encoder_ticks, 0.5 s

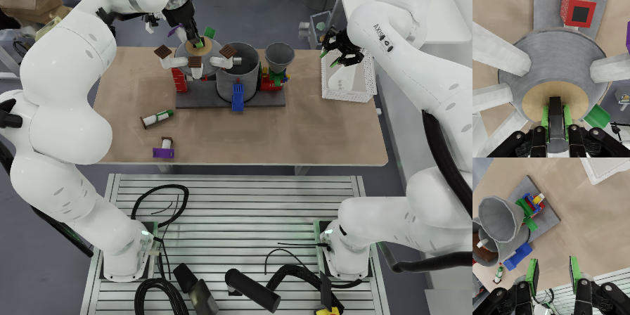R joints 1 -22 5 -124 20 117 34, 499 -293 301, 23 29 -93, -51 -78 -37, 38. L joints -34 4 13 -94 -15 106 -117, 567 138 304, 6 -26 -96, 98 19 1, 15. Camera -192 25 1009, 43 -2 -91, 0 -100 2
2061,1803,2109,635,2272,3376,2438,38,1664,2088,2201,984,1881,3256,720,15

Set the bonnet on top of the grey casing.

2061,1803,2109,635,2272,3376,2438,37,1630,2296,2163,1268,1869,3206,596,0
